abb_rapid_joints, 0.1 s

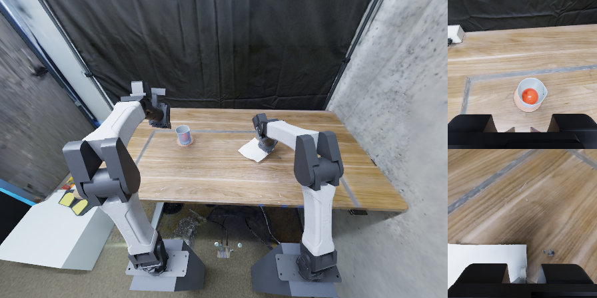R joints 15 126 100 -43 34 52, 480 -192 36, 42 -46 -78, -70 -71 3, 7. L joints 10 109 102 -39 12 11, 493 308 185, 72 -9 -69, -11 -99 1, 24. Camera -57 23 636, 68 2 -73, 3 -100 0
T_ROB_R: MoveAbsJ [14.8,125.6,99.8,-43.3,33.6,52.4], vmax, fine, tool0;
T_ROB_R: g_MoveTo 7.0;
T_ROB_L: MoveAbsJ [9.9,108.6,102.4,-38.8,12.0,10.8], vmax, fine, tool0;
T_ROB_L: g_MoveTo 23.7;

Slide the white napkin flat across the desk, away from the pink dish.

T_ROB_R: MoveAbsJ [10.8,117.5,88.0,-34.9,31.4,47.8], vmax, fine, tool0;
T_ROB_R: g_MoveTo 0.0;
T_ROB_L: g_MoveTo 24.2;
